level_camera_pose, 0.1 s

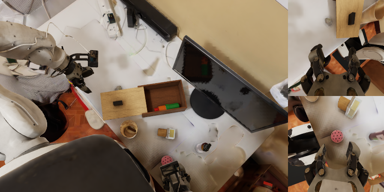R 112 981 -42, -22 77 60, 94 0 35, 70. L -234 910 314, 48 85 -23, 13 -32 -94, 78. Camera 1041, 0 96 27, 100 0 0
R528745239478577560594500535070 L441728328548585477513468406078

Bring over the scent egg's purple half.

R528745239478577560594500535071 L438729330545587480514471405078
